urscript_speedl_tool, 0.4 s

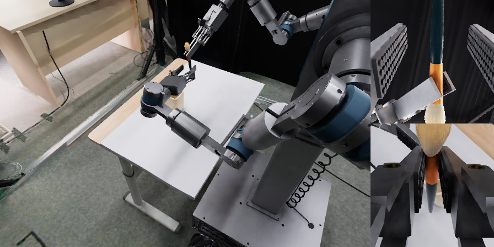R 16 540 910, -60 72 -35, -36 15 92, 11. L 14 594 882, 37 16 92, -92 18 34, 51. Camera 856, 0 73 68, 100 0 0

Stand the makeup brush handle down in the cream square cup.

speedl(in_tool([0.000, 0.000, 0.000, 0.00, 0.00, 0.00]), a=5) # right
rq_move(255) # right
speedl(in_tool([-0.035, 0.042, -0.312, -0.10, -0.08, 0.01]), a=5) # left
rq_move(113) # left
